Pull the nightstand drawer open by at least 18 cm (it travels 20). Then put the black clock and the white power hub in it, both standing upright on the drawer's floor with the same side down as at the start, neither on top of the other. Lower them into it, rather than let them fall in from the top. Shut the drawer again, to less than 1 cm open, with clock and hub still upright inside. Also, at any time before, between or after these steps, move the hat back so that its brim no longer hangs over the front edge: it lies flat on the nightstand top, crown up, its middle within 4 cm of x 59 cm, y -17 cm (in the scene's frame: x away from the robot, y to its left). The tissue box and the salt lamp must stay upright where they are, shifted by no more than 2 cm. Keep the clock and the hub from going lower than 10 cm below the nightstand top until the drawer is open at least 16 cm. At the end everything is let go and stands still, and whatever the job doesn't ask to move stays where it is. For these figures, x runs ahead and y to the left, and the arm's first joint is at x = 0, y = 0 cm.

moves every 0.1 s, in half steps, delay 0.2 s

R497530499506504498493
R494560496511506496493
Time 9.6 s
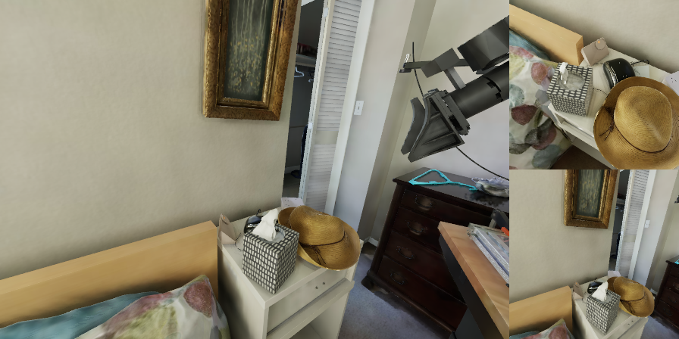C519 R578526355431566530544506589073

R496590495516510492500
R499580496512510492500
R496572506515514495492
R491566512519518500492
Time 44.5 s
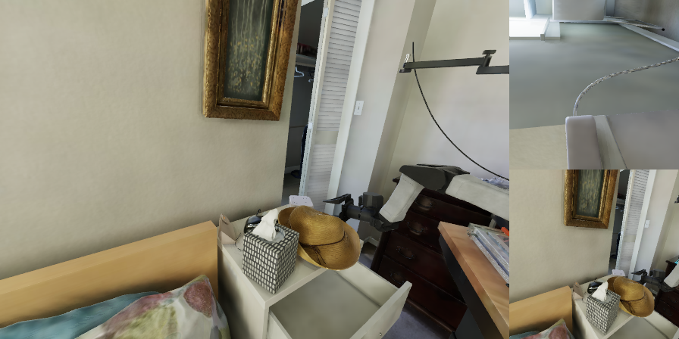C519 R583614459434516573508599486071

R504506494
R506508494
R507510495
R506506498
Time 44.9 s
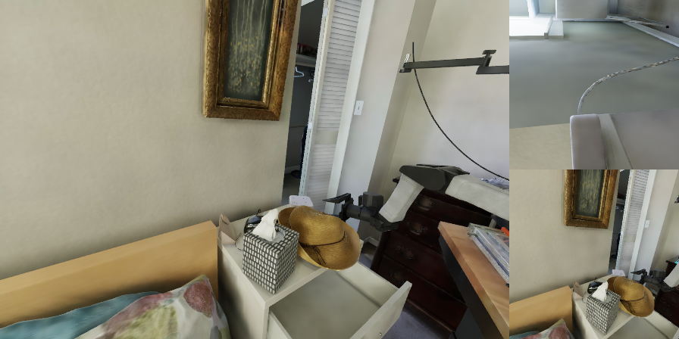C519 R582614459433514573507599487071

R504502501
hold
hold
hold
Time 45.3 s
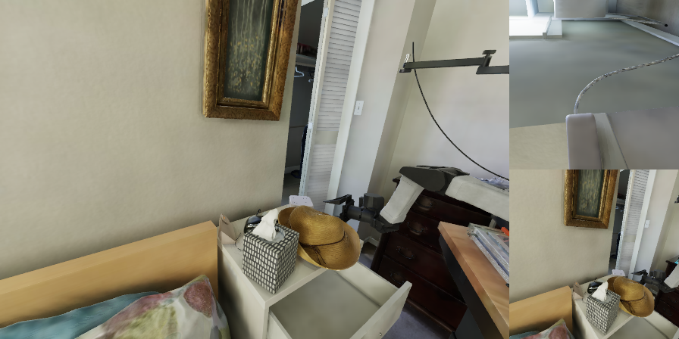C519 R583614458433514572506599486071

hold
R476498517503504501500
R451496536505506502500
R440496546505508502500
R432502547499510503500
R437514539494510500500
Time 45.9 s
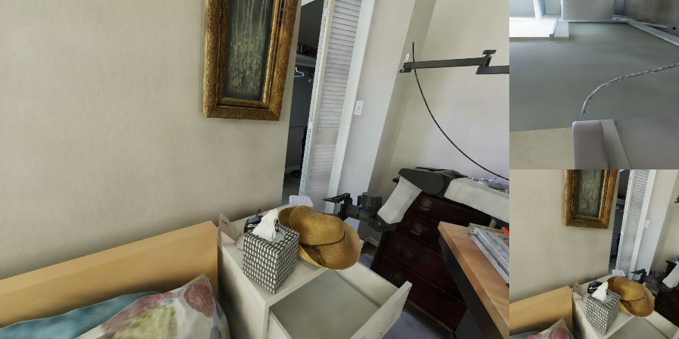C519 R579611464433508574504600492071

R451526536491510499500
R468536535488510496500
R477540531485508495500
R479536524485506495500
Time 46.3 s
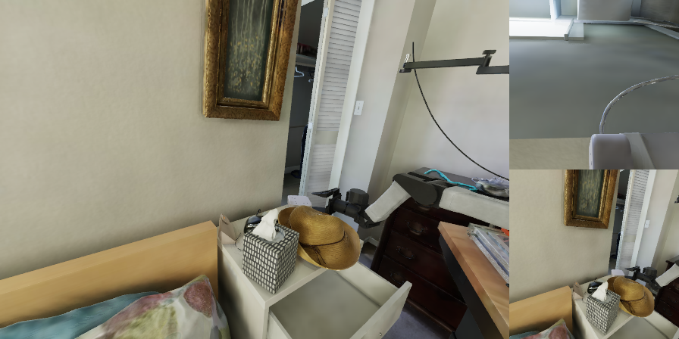C519 R570609470434503575501600497071

R481532513485504495500
R482530510488504496500
R482530509488504496500
R482530510490504495500
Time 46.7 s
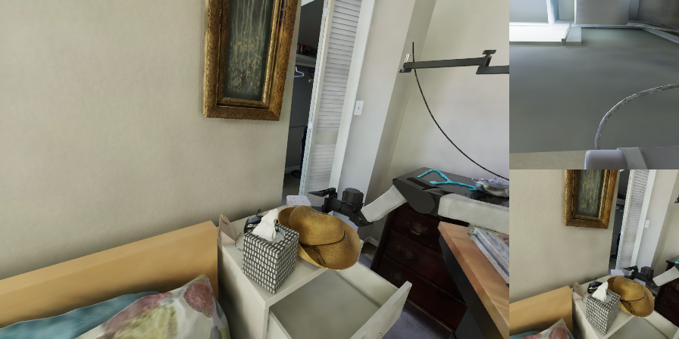C519 R568611474435505576501600495071

R482528510490504495500
R481526511490504495500
R484526510490502495500
R487526505488502496473
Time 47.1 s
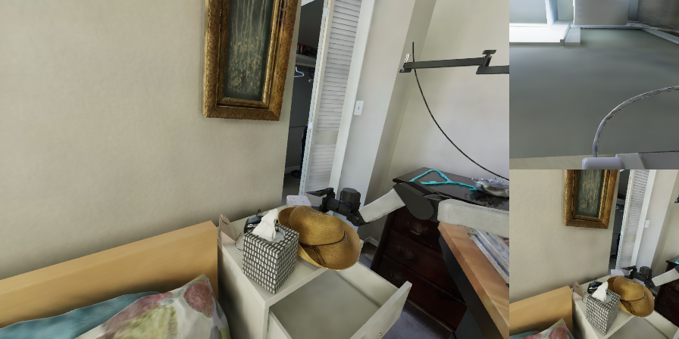C519 R566611476436504576501600495071

R491528499488502496473
R492528496488502496485
R493514498492502496506
R491508499
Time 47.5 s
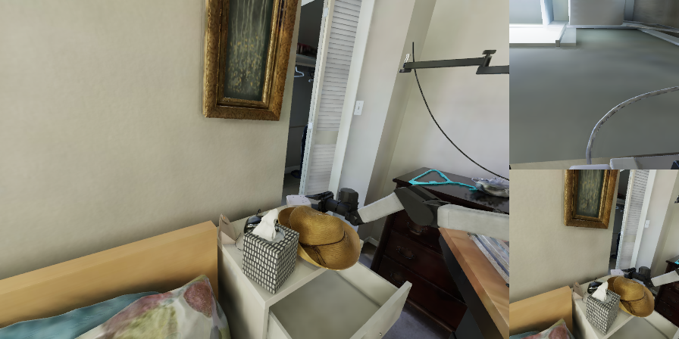C519 R566614477436507576502600492043

R491504499
R494502500
hold
R499498503499502498460
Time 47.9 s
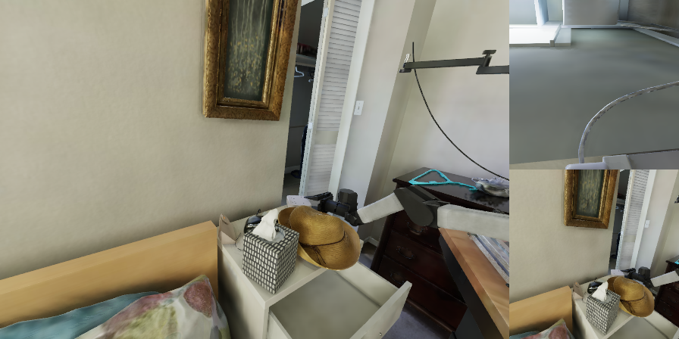C519 R565615476436509576503599490045

R499498503499502498460
R500506500497500497462
R500506500497500497463
R500506500497500497463
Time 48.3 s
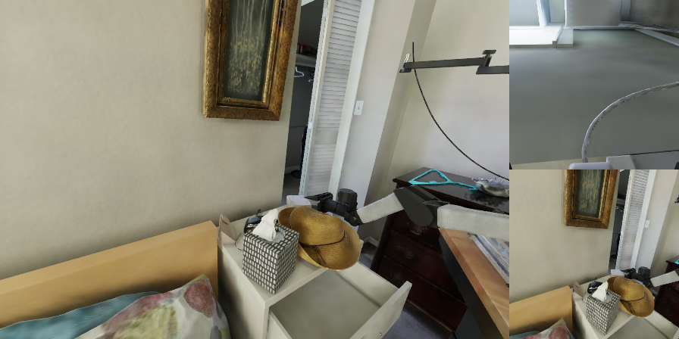C519 R565614477436508577502600491038

R500506500
R500506500
R500506500
R500506500
R502506499
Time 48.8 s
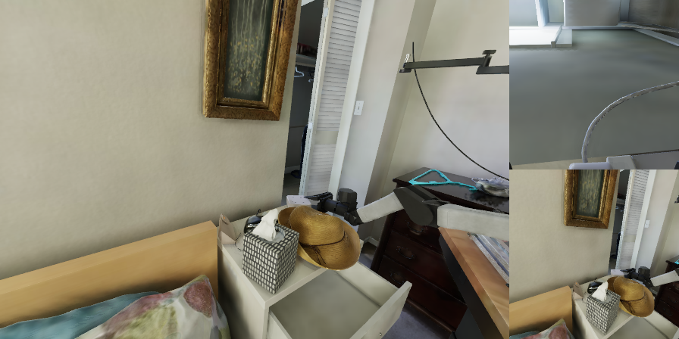C519 R565614477436509577502599490038

R502506499
R502506499
R502506499
R502506499
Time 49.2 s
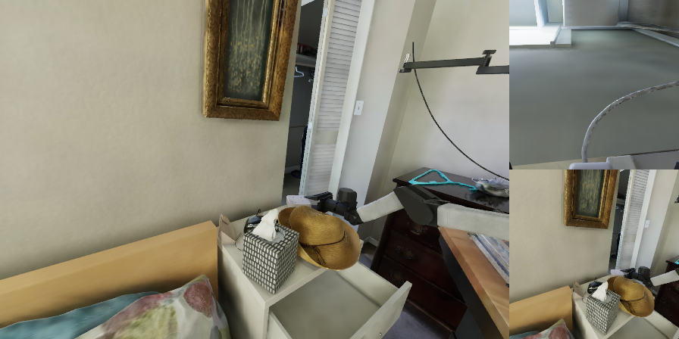C519 R565614477436509577502599490038

R502506499
R502506499
R502506499
R502506499
R508486497
R511464496
R518436496499500492490
R521408499502500487490
R522384503503498484490
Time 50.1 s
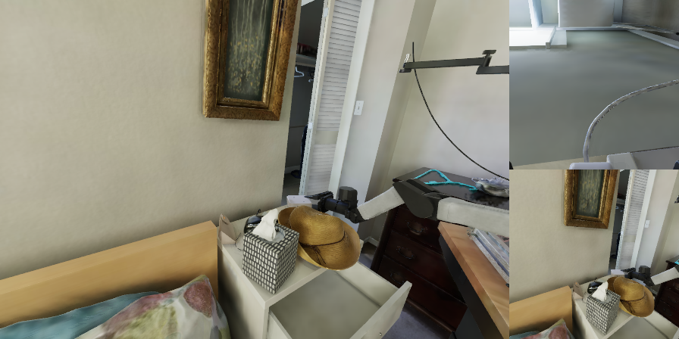C519 R566613476438515577506599485037

R521362512507498483490
R514372523513498493490
R507380532520500503490
R500390536524500513490
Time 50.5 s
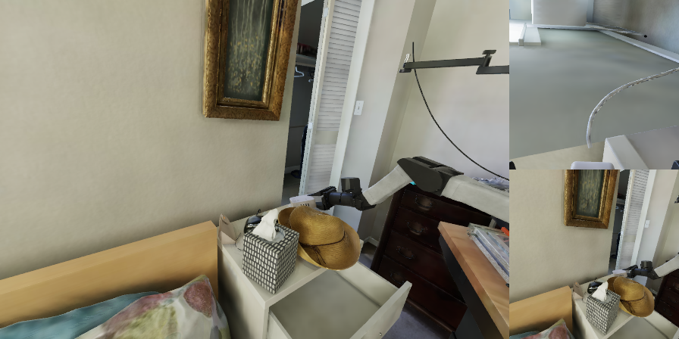C519 R569609471440534573523594475036

R497396533525500517490
R494390532526500520490
R492388532526500520490
R492390532526500520490
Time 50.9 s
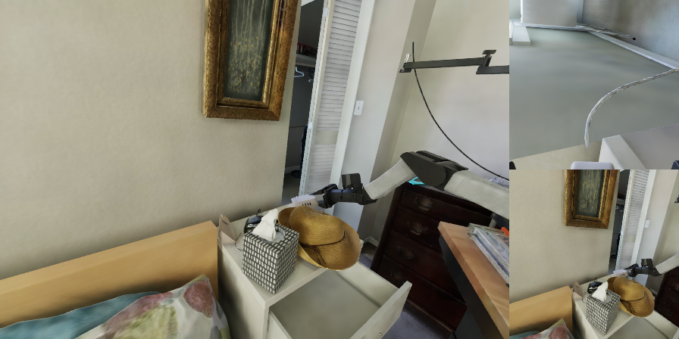C519 R570609471441536572526593474036

R492394530526500519490
R490408525525500517490
R487428517522498515490
R488454508517498511490
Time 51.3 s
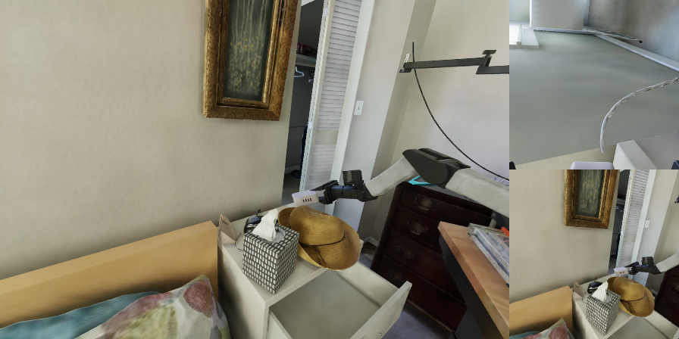C519 R571601474441531575522595478036

R491476503511498507490
R494490502508498504490
R496494501
hold
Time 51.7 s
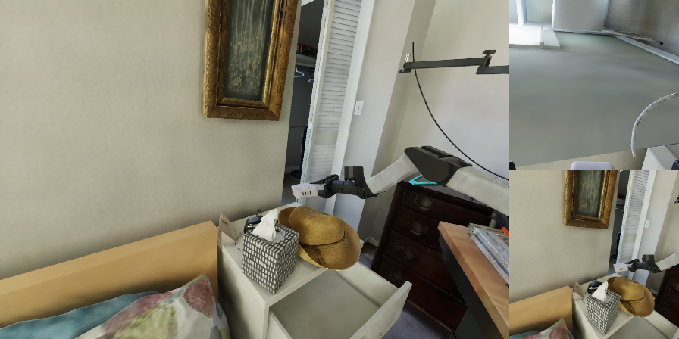C519 R569595476439524576518597484036

R498506501
R499512498
R499514498
R501518497
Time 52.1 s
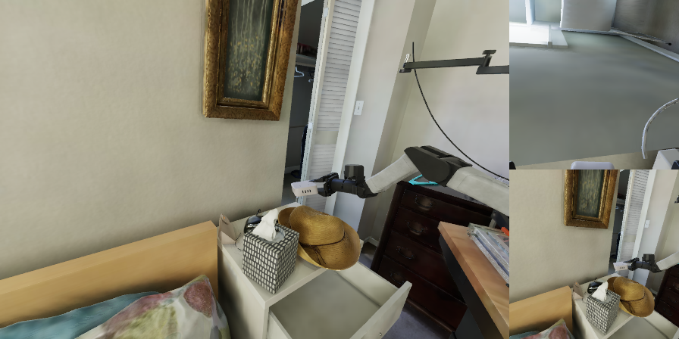C519 R569592476439521576517598487036

R501518497
R504518499
R503518497
R512488462494500489490
R518456426493500481490
R528424397493500473490
R525370402503500473490
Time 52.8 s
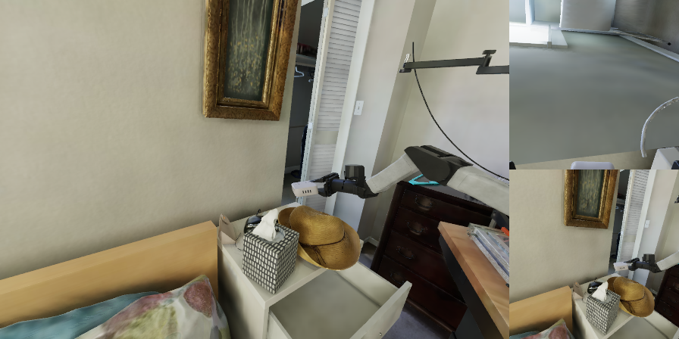C519 R571596471439528575521596481036

R508370444512500485490
R508382438511500483490
R516420418503502478490
R526472391494502470490
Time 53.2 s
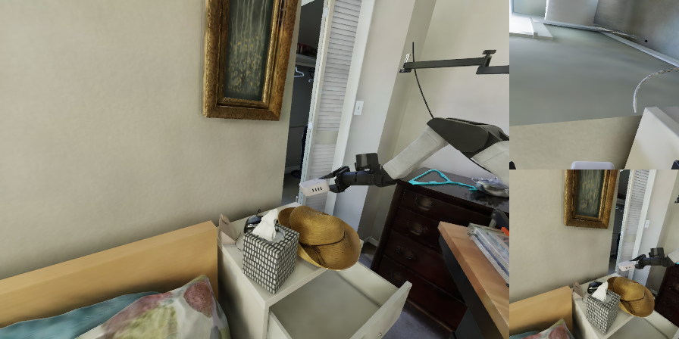C519 R573576459441530575528595484036

R519492390492502471490
R511494399495500472490
R513502430496502478490
R514504431499504479490
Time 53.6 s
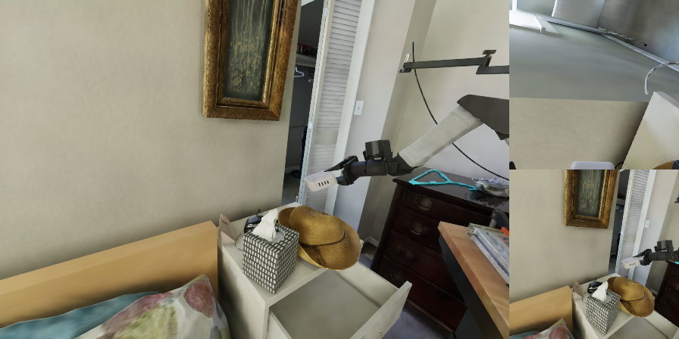C519 R574570443443537574538591483036

R514506425502504480490
R516508407500504477490
R510502425502502482490
R506494428503502484490
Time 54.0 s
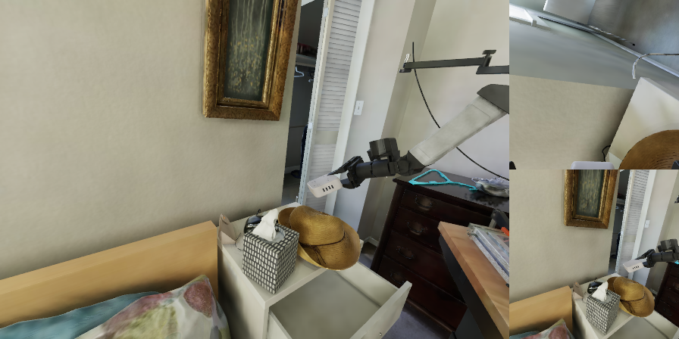C519 R575570432447542573545588483036

R512496426504504482490
R516502412503506480490
R515506427502504480490
R514508425502504480490
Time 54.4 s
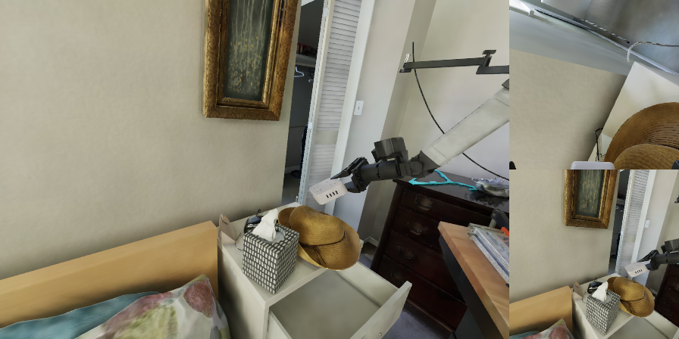C519 R573568420448543574550586485036

R520512423501506478490
R524516411500506477490
R523516426501506478490
R521516427501506478490
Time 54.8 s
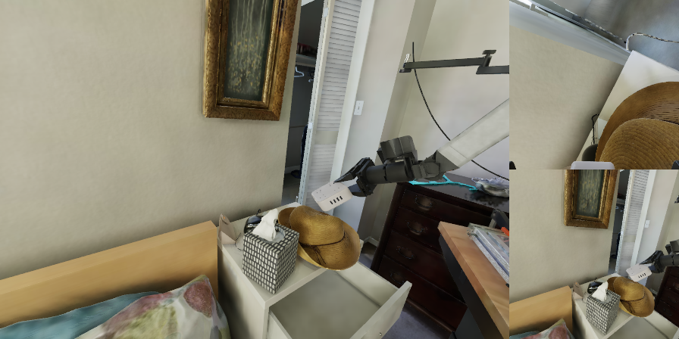C519 R571566408449544574555583488036

R525518426500508477490
R529520414500508475490
R528520429499508479490
R529526431499508479490
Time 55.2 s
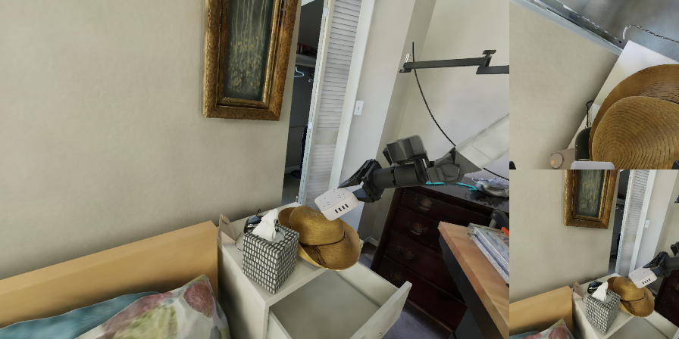C519 R569565396451546574560579491036

R531534430500512477490
R534540420500512475490
R528552416501510474490
R530562422502510476490
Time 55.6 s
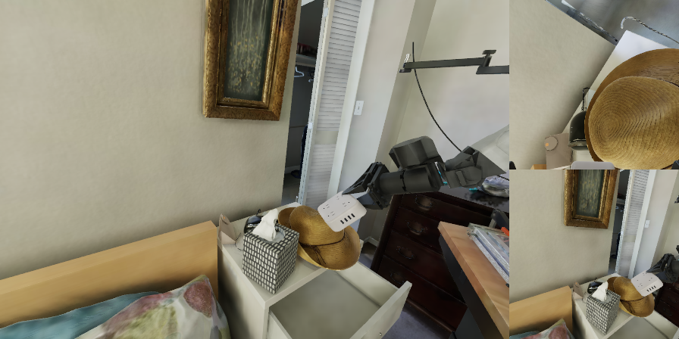C519 R568566384453548574565576492036

R533564437504514475490
R533578450505516477490
R532594457507516476490
R532606459508514476490
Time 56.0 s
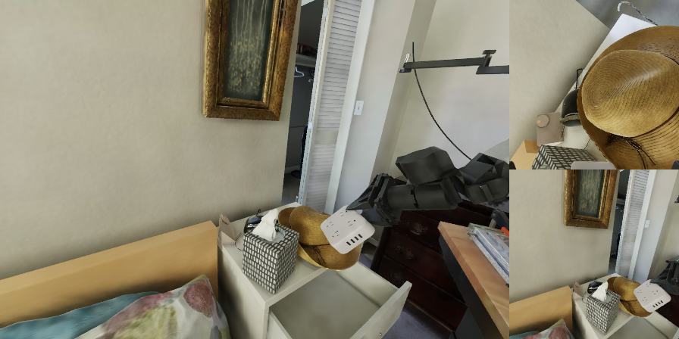C519 R565571370455549574569572495036

R534578477509514482490
R526566483511512488490
R516560486513512493490
R511574477512512492490
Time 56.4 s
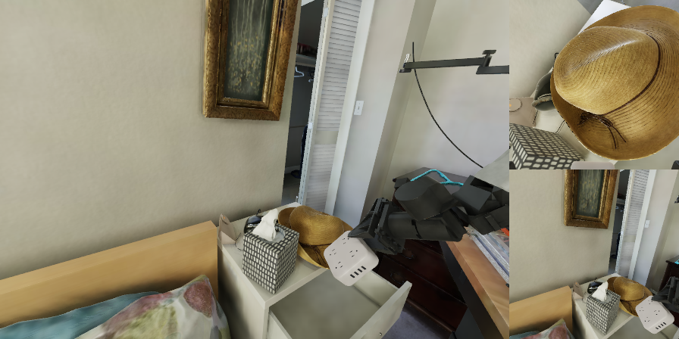C519 R566584362460553575576565495036

R514564480511510490490
R509560482512510492490
R499554490514510497490
R491562486516510497490
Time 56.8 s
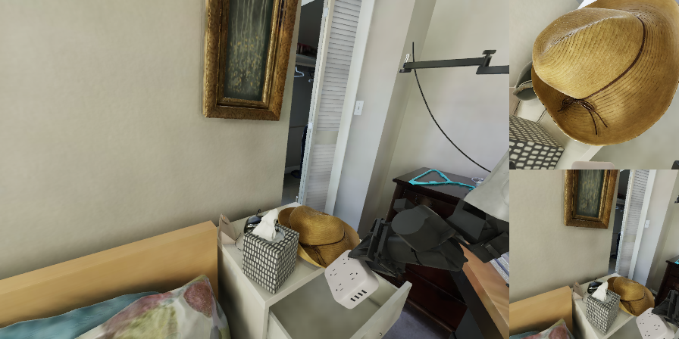C519 R566596357464553576579561495036

R487572494513508495490
R486576507511510496490
R488564519510510499490
R483560525510510499490
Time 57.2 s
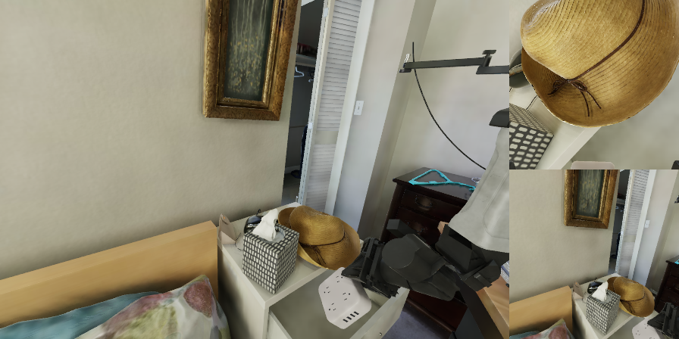C519 R561608353464552577580560497036

R482562527510508499490
R483560531509508497490
R488566532509508495490
R490570533509506490490
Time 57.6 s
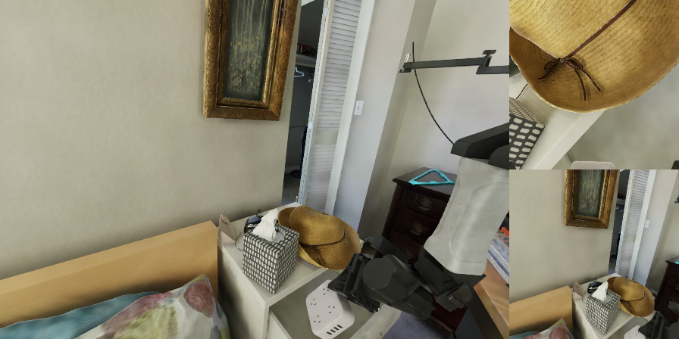C519 R553619355463551578578562496036

R491568529509504490490
R495566527509504488490
R500562523509504488490
R504556522507504489490
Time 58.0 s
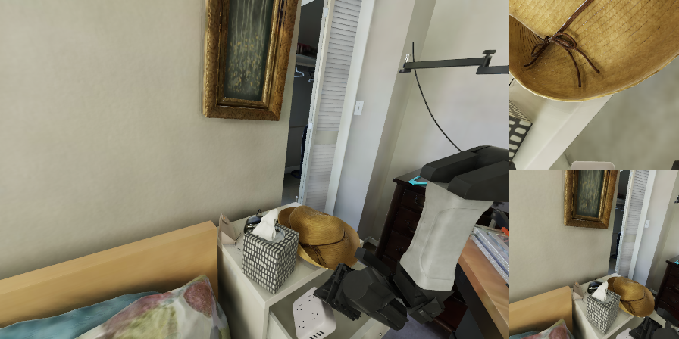C519 R547629358464549579577563496036

R511544519507504489490
R519540517506502487490
R519538517506502487490
R519538517506502487490
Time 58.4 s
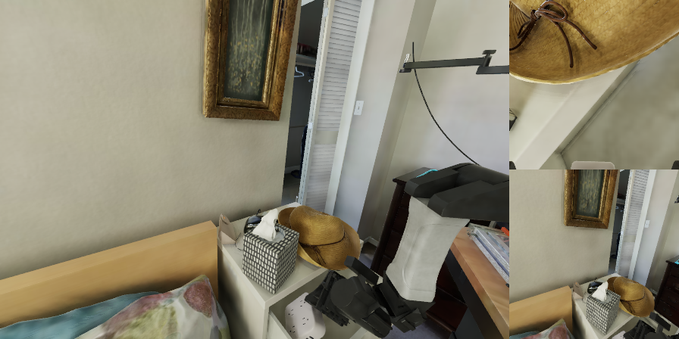C519 R543635359464549579577564496036

R524532513506502487490
R525528512506502487490
R525528512504502488490
R522530514504504488490
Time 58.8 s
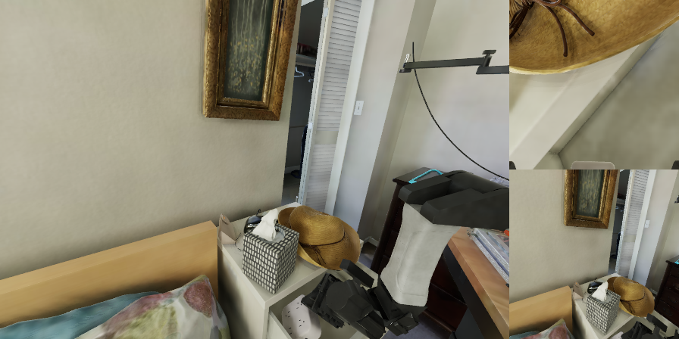C519 R542637360464548580577564496036

R522532514504504488490
R525532512504502486490
R529530509504502486490
R530524508504502486490
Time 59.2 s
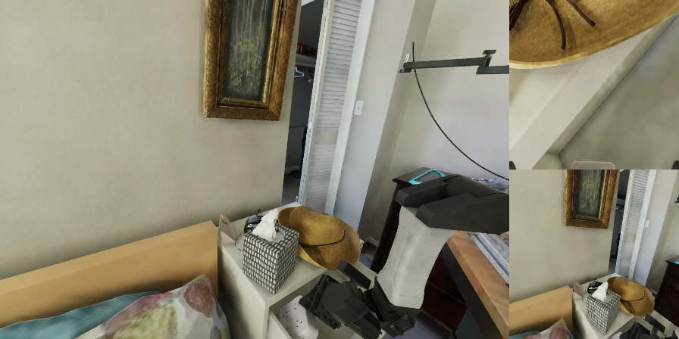C519 R540639361464548580576564496036

R532522506504502486490
R532522506504502486490
R532520506504502486490
R532520506504502486490
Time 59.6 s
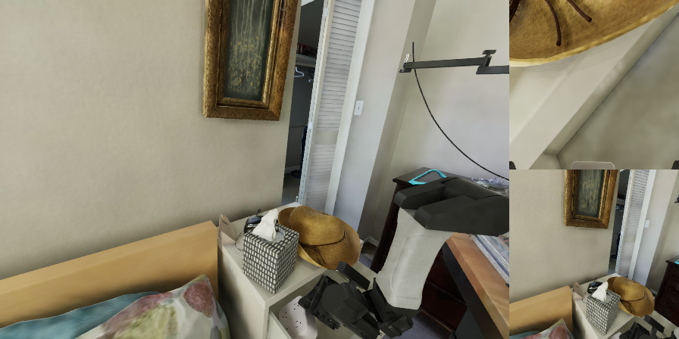C519 R540640361464548580577564496036

R530520506504502486490
R528516507504502488490
R524512507503502490490
R519506506504502492490
R513502506
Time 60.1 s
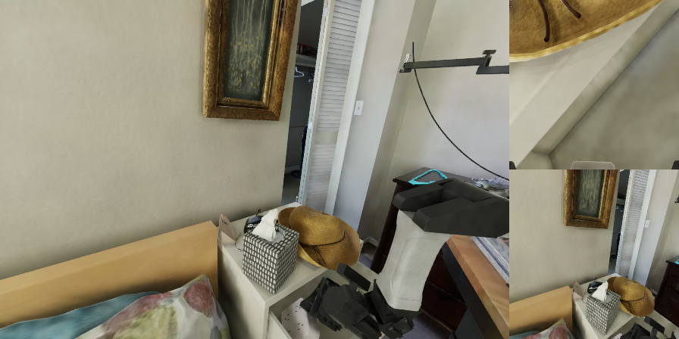C519 R542642361466549580579561497036

R508500504
hold
hold
R502502499498502501490
